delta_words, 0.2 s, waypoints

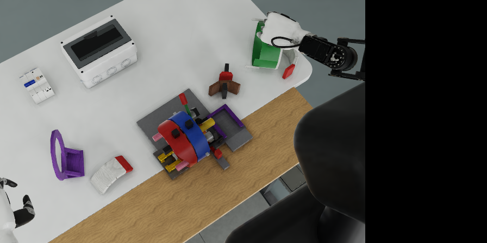R 258 998 735, 4 98 20, -99 2 11, 26, tips -111 115 151, -124 165 165, -106 114 121, -122 112 104, -143 110 95. L -344 883 246, 31 61 73, -66 -41 63, 27, tips 48 113 187, 51 175 197, 52 125 145, 71 130 131, 93 133 126. Camera 1173, 0 91 42, 100 0 0

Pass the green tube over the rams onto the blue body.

R down 14 away 2 open 6t500500500i500499500 L right 0 tipaway 0 open 5
